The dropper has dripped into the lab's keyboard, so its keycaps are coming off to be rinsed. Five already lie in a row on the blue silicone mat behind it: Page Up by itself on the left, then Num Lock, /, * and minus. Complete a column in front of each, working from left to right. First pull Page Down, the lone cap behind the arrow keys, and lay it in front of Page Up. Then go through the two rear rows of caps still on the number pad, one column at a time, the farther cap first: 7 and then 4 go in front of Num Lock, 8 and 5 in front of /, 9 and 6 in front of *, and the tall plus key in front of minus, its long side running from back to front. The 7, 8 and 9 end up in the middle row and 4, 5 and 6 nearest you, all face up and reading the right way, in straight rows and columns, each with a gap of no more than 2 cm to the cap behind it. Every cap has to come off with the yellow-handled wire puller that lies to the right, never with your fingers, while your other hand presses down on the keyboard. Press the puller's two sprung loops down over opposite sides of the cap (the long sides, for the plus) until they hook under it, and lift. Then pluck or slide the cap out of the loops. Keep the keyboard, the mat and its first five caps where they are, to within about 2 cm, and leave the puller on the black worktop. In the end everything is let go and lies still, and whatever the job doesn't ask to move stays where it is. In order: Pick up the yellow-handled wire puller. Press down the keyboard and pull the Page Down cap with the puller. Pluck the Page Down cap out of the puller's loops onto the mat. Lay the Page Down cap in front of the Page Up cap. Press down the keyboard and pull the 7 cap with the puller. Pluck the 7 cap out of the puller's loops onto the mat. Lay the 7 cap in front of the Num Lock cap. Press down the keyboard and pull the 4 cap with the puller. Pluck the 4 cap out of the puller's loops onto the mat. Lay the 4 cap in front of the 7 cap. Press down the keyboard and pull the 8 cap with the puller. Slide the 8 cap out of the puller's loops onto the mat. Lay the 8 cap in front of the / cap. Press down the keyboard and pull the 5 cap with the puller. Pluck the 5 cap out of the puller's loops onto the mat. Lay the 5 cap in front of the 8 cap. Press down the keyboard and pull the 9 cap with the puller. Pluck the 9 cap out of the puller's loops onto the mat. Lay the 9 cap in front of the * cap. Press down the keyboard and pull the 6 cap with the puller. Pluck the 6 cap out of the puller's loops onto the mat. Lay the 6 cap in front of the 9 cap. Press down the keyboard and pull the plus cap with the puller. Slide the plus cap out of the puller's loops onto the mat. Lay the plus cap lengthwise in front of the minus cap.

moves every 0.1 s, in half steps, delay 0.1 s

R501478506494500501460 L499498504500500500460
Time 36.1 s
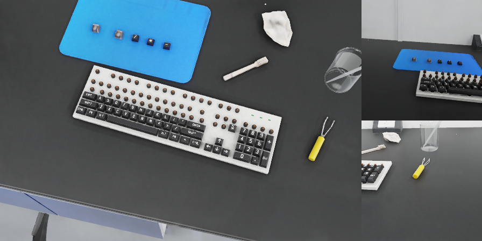C568 R563715261518524595598498482099 L421704294524501597597496476099

R500456510492500501460 L501496508500500500460
R502428524489500502460 L501492516499498502460
R503406534489500502471 L502486518500498500460
R503414534492500501484 L501480516504498498460
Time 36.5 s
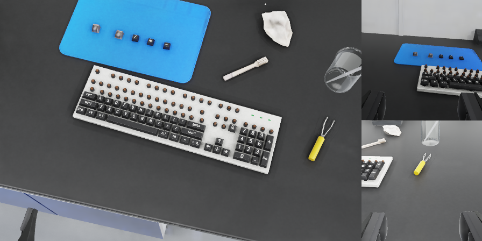C568 R563711263517531594599499483047 L421707295523506597597496477043

R507420542492502501495 L500466517510498497476
R510424551489504502500 L500454520514498498492
R509430549492504501500 L502448518514498498500
R512428563490504503500 L506422526517500497500
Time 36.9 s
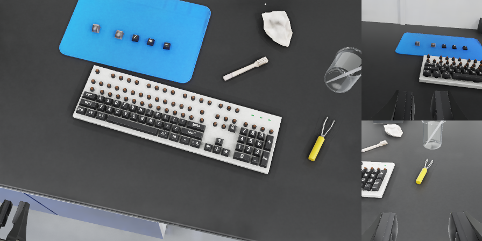C568 R564700269516539591599499484037 L421709297522512597598496478011

R514426577489504502500 L508396533517500497500
R521444587484506505500 L511380540517500497500
R524462589483510507500 L513382544514500498500
R523480574484510508500 L513402537512500497500
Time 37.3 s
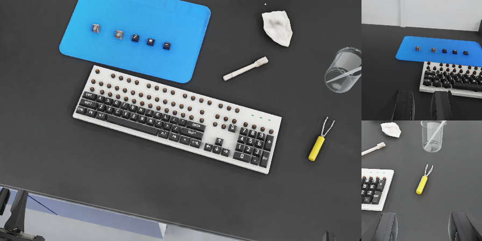C568 R566692281516548586598500482037 L422701302522513597598497478011

R523496571485512511500 L513422537503502500500
R525506572485514511500 L515436538494502501500
R528510574485516511500 L516440539490502503500
R527514576486518509500 L517444542489502502500
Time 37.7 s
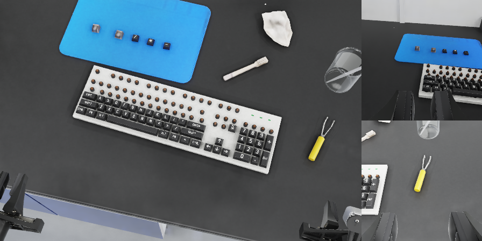C568 R568696294517561577597504476037 L423696307522522595598497478011

R525518575487518508500 L518446543489502502500
R521518570488516506500 L518448543489502502500
R518520567490514503500 L522446545488504503500
R515520568490514500500 L524446549489506505500
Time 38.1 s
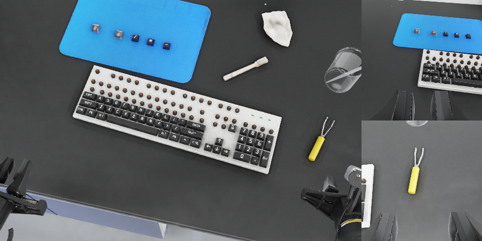C568 R572704306520571567594506466037 L425695313521539590598496478011

R513514561493514500500 L525448548492506504500
R511516560494514498500 L537440554497514508500
R509518559495514496500 L548434560499520509500
R510512551496512495500 L551428559504524508500
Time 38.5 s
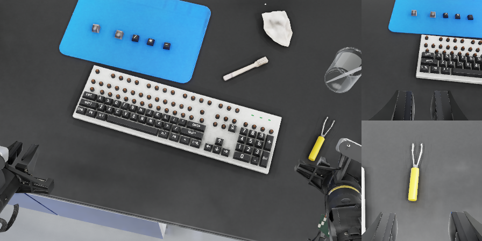C568 R572714317522577559591505459037 L428695321522554581597499475011

R511514550496512495500 L559430558507528507500
R509516549496512495500 L564434558507530507500
R510512544497512493500 L560436553508528506500
R509508539499510492500 L566450548505530506500
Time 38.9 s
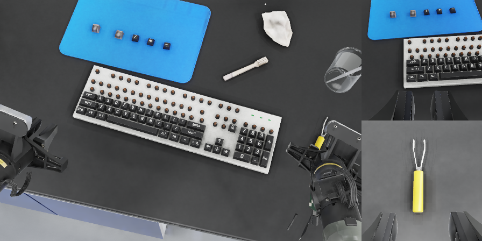C568 R571725326525581553589503454037 L437692330530561573592504460011

R510502534501510491500 L570464543504534505500
R511484525503508492500 L557464531506526502500
R513464512506506492500 L552466523507524500500
R515448503507504493500 L550462519508522499500
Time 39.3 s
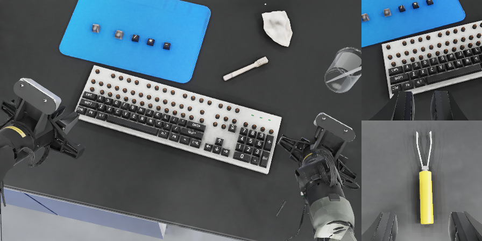C568 R571734331527583548587500451037 L445695336537569562583506445011

R514442501509504491500 L550462516510522497500
R516442499509502491500 L545458513509518494500
R516444499509502491500 L536452509510512493500
R516444499506502492500 L531448508513510492500
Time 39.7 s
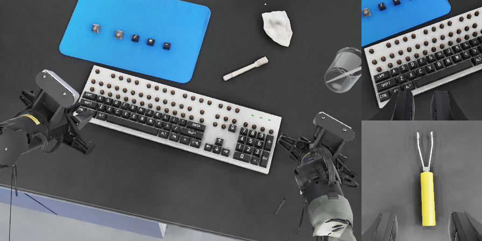C568 R570734331527583548587500450037 L451699339541573555576506435011

R516444499506502492500 L528446505513510492500
R516444499506502492500 L528446505514510491500
R517444497507502493500 L529446504513510489500
R515444496507502493500 L529446504513508489500
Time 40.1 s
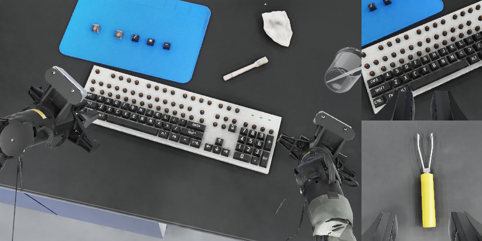C568 R571734332527583548587500450037 L453700340543575551572505431011

R515444496507502493500 L529444504511508491500
R515446496507502493500 L526442502514506491500
R515446496507504493500 L520438500515504489500
R515444496507504493500 L516436499515502489500
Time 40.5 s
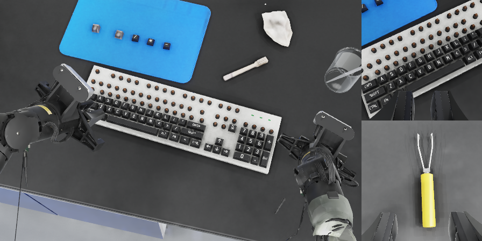C568 R571734332527583548587500450037 L455702341544576548570505428011

R515444496507502493500 L516436499515500489500
R515446496506502492500 L514436498514500488500
R515446496506502492500 L514436498515500489500
R515444496507502493500 L513436499515500489500
R515444496507502493500 L513436499515500489500
R515444496507502493500 L513436499515500489500
R515444496507502493500 L513436499515500489500
R515444496507502493500 L513436499515500489500
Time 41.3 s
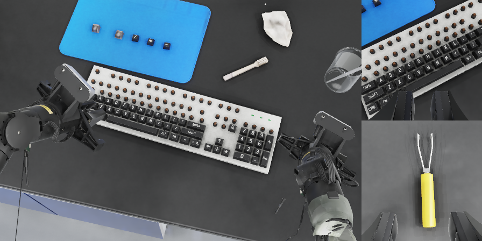C568 R571734331527583548587500450037 L456702341545576548569505428011

R514450498507502493500 L513436499515500489500
R513460499505502494500 L510444497513500489500
R509476501 L508458496510500493500
R507486500 L504476498506500495500
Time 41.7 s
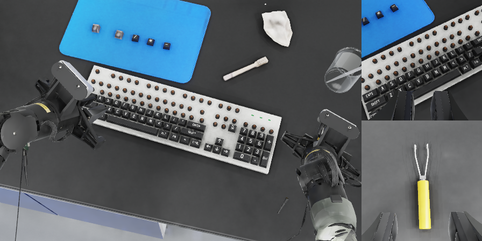C568 R572729331529582550586499450037 L457696341547572551569505428011

R504488501 L503486500
R504488501 L502488501
R504488501 L500490500
R504488501 L500490500
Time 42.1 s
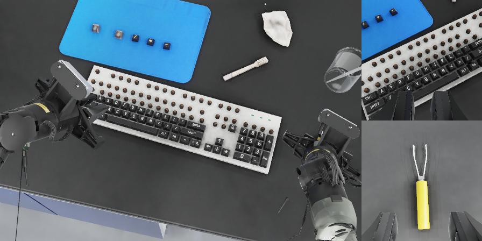C568 R572729331530582549586499449037 L458695341548571551569505428011

R504488501 L500490500
R504488501 L500490500
R503490502 L500490500
R502492501 L499492502
R502496501 L499494502
L499494502
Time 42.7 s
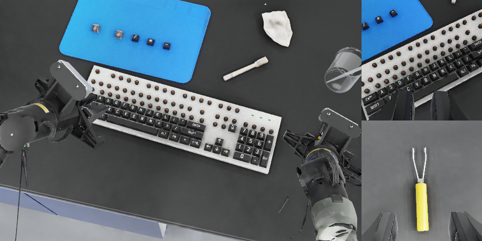C568 R572728331530581550586499450037 L458695341548571551569505428011

L499494502
R505514506 L514504505500506500500
R509530514 L529516508497514500500
R514550522 L551534512496524499500
R515566528502498501500 L566550511493532500500
R511554523 L553542506493526500500
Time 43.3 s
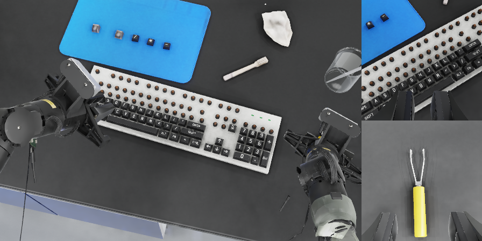C568 R574732333531581550586497450037 L462698342552571547563505422011

R509550519 L555540505494526498500
R508552516 L561542505494530498500
R506544512 L550532502495524496500
R504544505 L553538499495528496500
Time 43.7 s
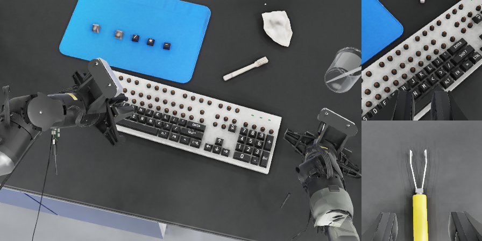C568 R575739336531580551587498451037 L471706344558573536550503414011

R502540501 L560540499495530494500
R501534498 L550528496495524494500
R501534496 L555532493496526492500
R502536494 L560536492495530489500
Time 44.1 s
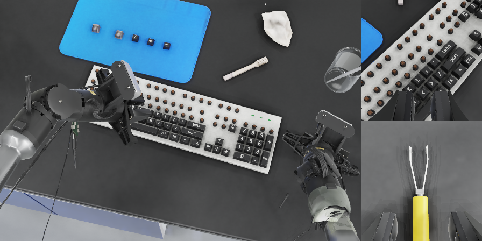C568 R576742337531580552587498451037 L479713346563572527538501408011

R502532494 L550524489496526492500
R501534491 L554530487497526490500
R501536491496504502500 L559530486497528488500
R501530491 L551518485498524489500
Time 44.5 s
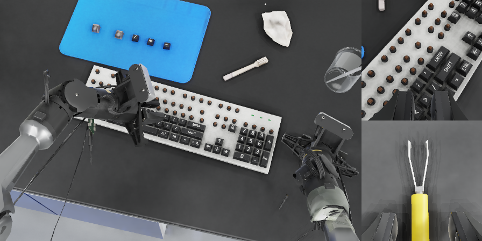C568 R576745337531580552587498451037 L487721348568571519527500404011

R501530491 L544516483497522490500
R501530491 L541510480495522489500
R501528491 L534498480495518489500
R500528490 L521488478495512489500
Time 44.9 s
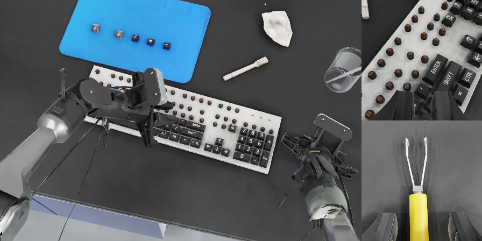C568 R576747337532579552587498450037 L493728349571569514519501402011

R499528487493502503463 L512478477496508492500
R501526486493502503463 L509474477496508492500
R502526484492502501479 L509476477495506494500
R503526485492504501488 L509476477495506494500
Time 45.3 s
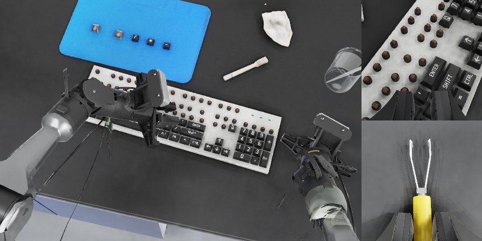C568 R576747338531579553587499451013 L494729349572568513517501401011

R502526484492502501488 L509476477495506494500
R503526485493504503488 L509476477495506494500
R501508486493502503490 L508476479495506494500
R498494489493502503490 L508476479495506494500
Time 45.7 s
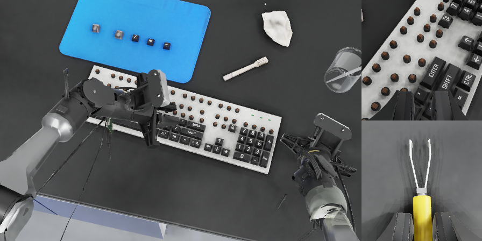C568 R576747338531579553587499451013 L494729349572568513517501401011

R499484492493502503490 L508476479495506494500
R501486491 L508476479495506494500
R500478493 L508476479495506494500
R501474496 L507476480496506495500
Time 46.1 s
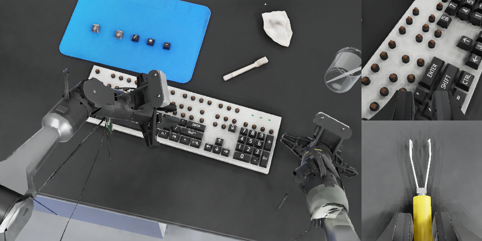C568 R576746337530581551587498451013 L494729348572568511516500401011

R500472497 L505478486499504494500
R498474499 L503484492
R498476499 L502490494
R498478499 L502492494
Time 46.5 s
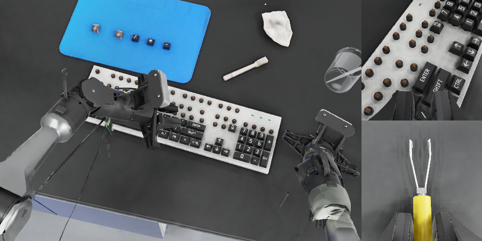C568 R576743337530581550587498451013 L495727347574567510515498401011

R498478499502500501490 L499494494
R498482499 L499494494
R498488499 L499494494
R498492499 L499494494
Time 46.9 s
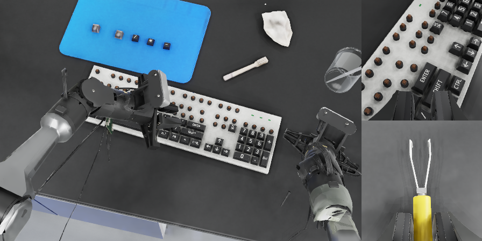C568 R576740337530581551587498451013 L495726347574567510515498401011

R498494499 L499494494
R498494499 L499496494
R498494499 L499500494
R498494499
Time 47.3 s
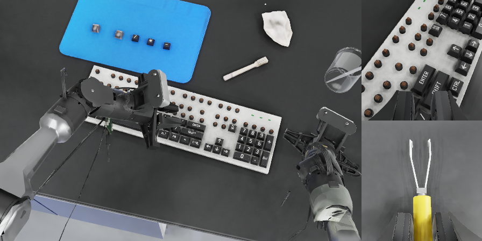C568 R576740337530581551587498451013 L495725346574566510514499401011

R498494499
R498496499
hold
hold
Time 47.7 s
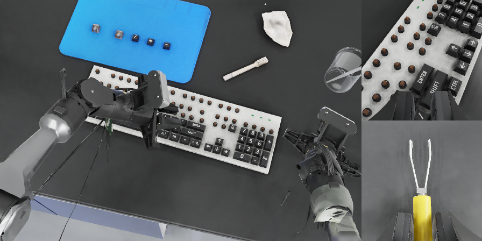C568 R576739337530581551587499451013 L495726346574566510514498401011

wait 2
R499484502 L502508501
R499468502 L503516502
R485456507501490496490 L505526504500500497500
R473450510501482488490 L505538504501500496500
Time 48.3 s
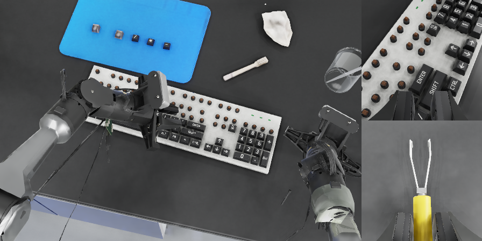C568 R576737337530581550587498451013 L495726346575566509514499401011

R453456513500470480490 L505546506
R438462514499464474490 L504550508501498498500
R432464515499458470490 L503544510501498498500
R432464515500458466490 L504540508
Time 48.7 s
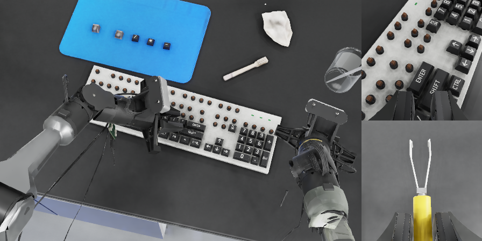C568 R568730339529578555593490464013 L496731346576564510513499401011

R432462515502458467490 L504528505
R433462514503458465490 L502520504
R433460511503458465490 L502514501
R431458510504458464490 L500512500
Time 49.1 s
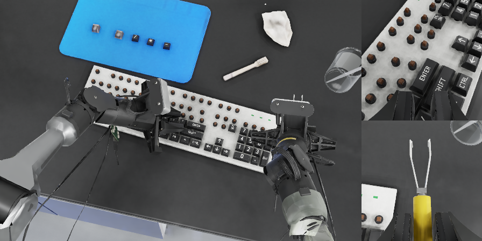C568 R556724341528573562596475486013 L496734347577563511514500401011

R429458506504458464490 L500512500
R428458505504460464490 L500512500
R437462502505464466490 L500512500
R447468501504470471490 L500512500
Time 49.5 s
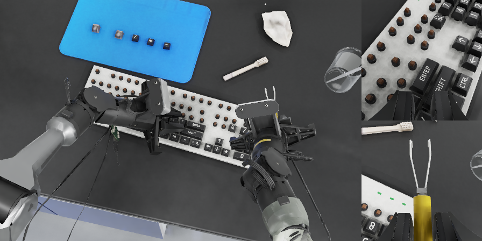C568 R544717342524567570591459508013 L496734347577563510514500401011

R472478502493452445490 L500510500
R490488503481434417490 L500506500
R500494503473418394490
R503498502470412387490
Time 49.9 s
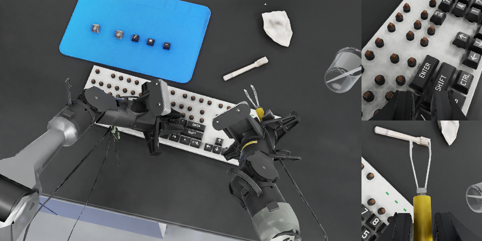C568 R538714342522564573569436535013 L496735347576564510514499401011

R503498502469412386490
R503498502469412386490
R503498502467410385490
R503498502467410385490
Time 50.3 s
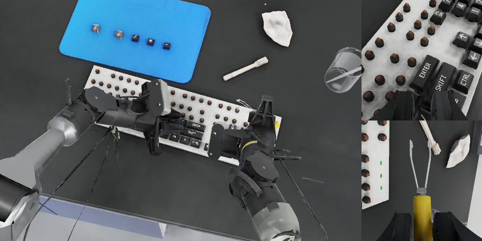C568 R538714342522564574497425566013 L496735347576564510514499401011

R503498502469412386490
R504500501469414386490
R504500501468414388490
R504500501467412385490
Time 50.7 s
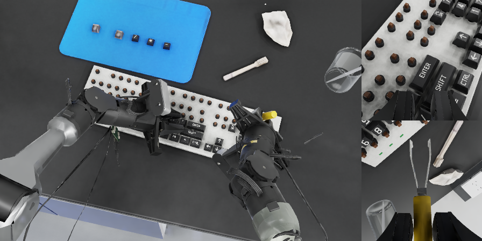C568 R538714342522564574427460556013 L496735347576564510514499401011

R483510513477438419490
R466520520487468456490
R461528524496490485490
R471532516497498490490
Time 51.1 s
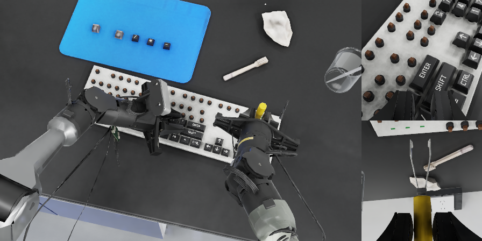C568 R535714344522563575405497530013 L496735347576564510514499401011

R478530514496500492490
R485524514499502492490
R485520514499502492490
R486520512497502493490
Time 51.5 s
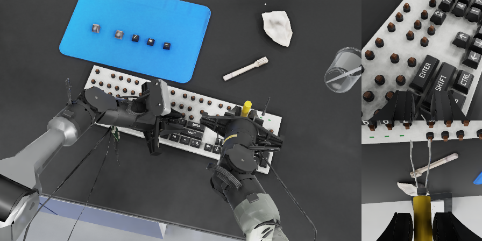C568 R529717346521563575404498528013 L496735347576564510514499401011

R490518510497500493490
R493518510497500493490
R493518507497502493490
R491518509497502493490
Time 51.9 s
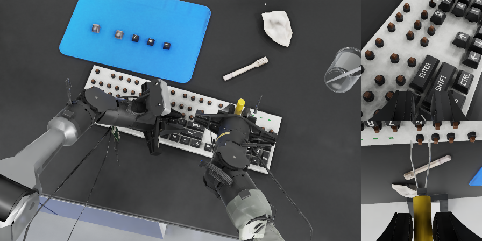C568 R527718348521563575404498528013 L496735347576564510514499401011

R495516506497502493490
R500514503499502494490
R504512501499502494490
R507510500499502494490
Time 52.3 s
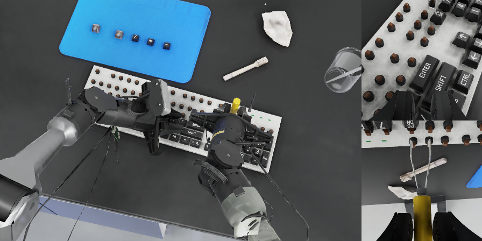C568 R525719348521563575404498528013 L496735347576564510514499401011

R507510500497502493490
R507510500497500493490
R507510500499500492490
R507510500497502493490
R507510500497502493490
R507510500499500492490
R507510500497500493490
R507510500497502493490
R507510500497502493490
R507510500497502493490
R507510500497500493490
R507510500497500493490
R506510499497500493490
R508510499497502493490
R508510499497502493490
R507510500497500493490
R507510500497500493490
R507510500497500493490
R508510499499502492490
R508510499499502492490
R508510499497502493490
R507512500497500493490
R507510500499500492490
R512520497497502490490 L500512500
R516530492499504487490 L500524500500500497500
R517540490498504486490 L496538495499500502500
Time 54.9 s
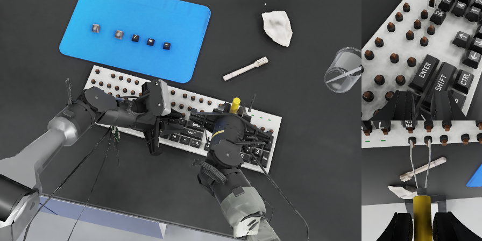C568 R525719348521563575404498529013 L496736347577564510514499401011

R515544489497504488490 L491550491496500505500
R513542492494502488490 L488556489494502508500
R513538492495502489490 L487554488494502508500
R515530493495500489490 L483564485493502510500
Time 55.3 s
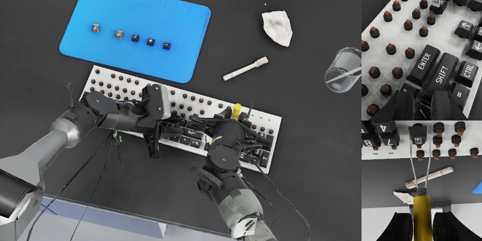C568 R526724347524563574405501530013 L496740346576564510513499401011

R517522493497500490490 L481576482491502513500
R522518494496500492490 L480574483491500513500
R529518491496500492490 L480572483489500512500
R534518490496502492490 L480572483488500513500
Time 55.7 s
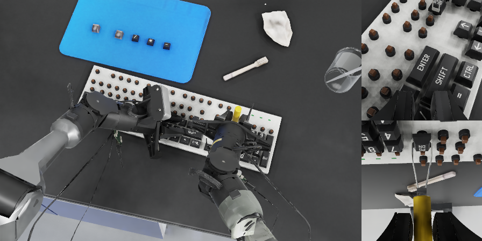C568 R527725347524563574405501530013 L497740346577563510512501401011

R537518487496502492490 L480572483488500513500
R529524491496502492490 L478572482488500513500
R523528492495504489490 L478570482488500513500
R519534494494504488490 L480570483488500513500
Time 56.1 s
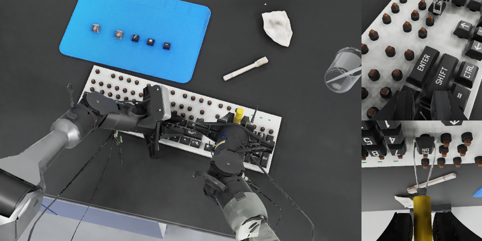C568 R527726346522563574404500529013 L497740346577563510512501401011

R514538495494504488490 L480572483488500513500
R512544494492504487490 L478572482488500513500
R513550492491504489490 L478570482488500513500
R516546492491506489490 L480572483488500513500
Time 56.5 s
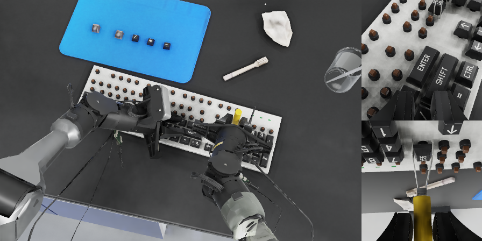C568 R527728346522563574404500529013 L497740346577563510512501401011

R517552490491506489490 L480572483488500513500
R520554490489506487490 L478570482488500513500
R521556488488506489490 L478570482488500513500
R520542492491504489490 L480572483488500513500
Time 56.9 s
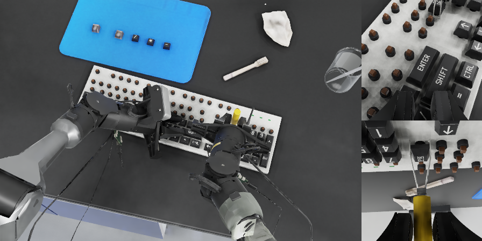C568 R526728346523562575404500529013 L497740346577563510512501401011

R518528496494504488490 L480572483488500513500
R518514498497502488490 L478570482488500513500
R518502503500502490490 L480570483488500513500
R515494503503502490490 L480572483488500513500
R515486506503502490490 L478572482488500513500
R514476508504502491490 L478572482488500513500
R513468509507502490490 L480570483488500513500
R513464509509502491490 L480570483488500513500
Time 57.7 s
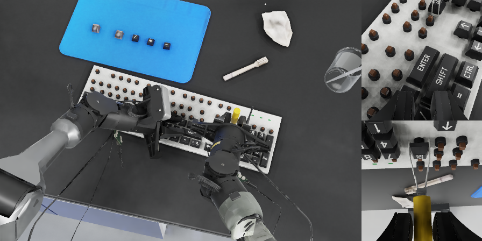C568 R526727347523562575404500529013 L497740346577563510512501401011

R513456509509502491490 L478572482488500513500
R512450511511502491490 L480570483488500513500
R511444513513502492490 L480570483488500513500
R512454504511498495490 L485542489491498509500
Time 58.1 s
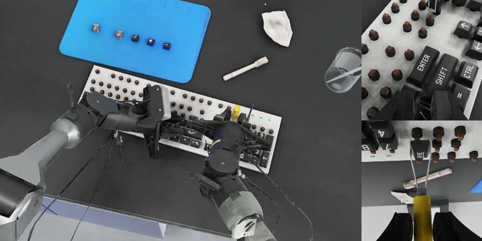C568 R526724348522560577404500528013 L497740346577563510512501401011

R515474493506496499490 L494514495493498503500
R516488492 L492516494493498503500
R515494489503494500490 L497490498494498501500
R514496488503492502490 L500462503498498499500
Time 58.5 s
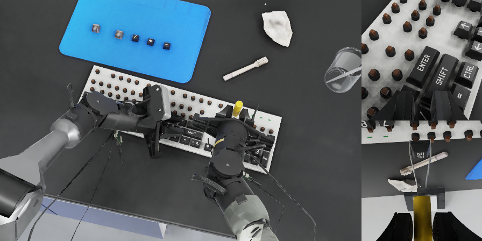C568 R526719347520558579404497526013 L497740346577563510513500401011

R514498491502492501490 L500458503
R515496489502492504490 L531452495504510491529
R515494486502490504490 L558452488507520483529
R514496488503492502490 L555464485506520485516
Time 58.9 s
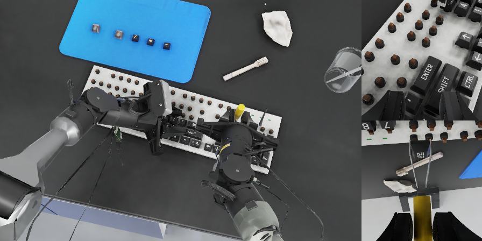C568 R527718345513558581403492522013 L499736347578562510512500401031

R513496489503492502490 L560478482506522485500
R511498491503494502490 L559484483505522486500
R513500492500494503490 L559482486505522484500
R513502492500496503490 L549482486503518485500
